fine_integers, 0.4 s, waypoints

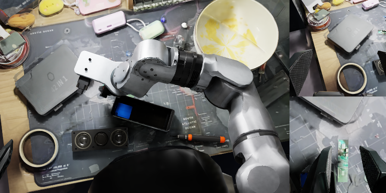R 256 67 54, 23 38 -90, 86 -51 1, 35. L 164 283 181, 75 -30 -59, -36 -93 1, 82. Camera 104 6 719, 15 -3 -99, -19 -98 0
25648,6673,5432,-24835,-14209,-5867,3488,16365,28342,18058,26103,-4832,13153,8220

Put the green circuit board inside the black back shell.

25995,6654,759,-24915,-14074,-5966,3451,16363,28349,18059,26110,-4835,13153,8220
